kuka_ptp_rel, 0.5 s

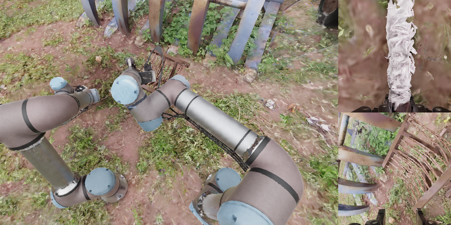R joints 135 -97 101 -141 -120 -68, 409 124 488, 80 10 -60, -58 -13 -80, 45. L joints 106 -67 114 -144 -93 76, 511 557 46, 14 -2 -99, 86 50 11, 23. Camera -145 -40 1075, 51 2 -86, 0 -100 -2

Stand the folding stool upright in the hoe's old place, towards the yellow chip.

R: GRIP(44.6)
L: PTP_REL {A1 -0.05, A2 0.50, A3 0.23, A4 -0.73, A5 0.01, A6 -0.05}
L: GRIP(0.3)
